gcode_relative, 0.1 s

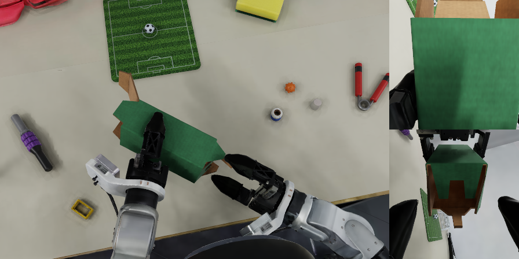R 229 -46 117, 62 78 11, 11 -23 97, 80. L 310 56 131, 94 -29 -19, 12 -23 97, 64. Camera 103 28 672, 34 -7 -94, -20 -98 0

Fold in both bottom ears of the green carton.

T1 G91 G1 X2.9 Y1.1 Z0.5 A0.0 B0.0 C0.0 S80.2
T2 G91 G1 X0.0 Y0.0 Z0.0 A0.0 B0.0 C0.0 S23.4
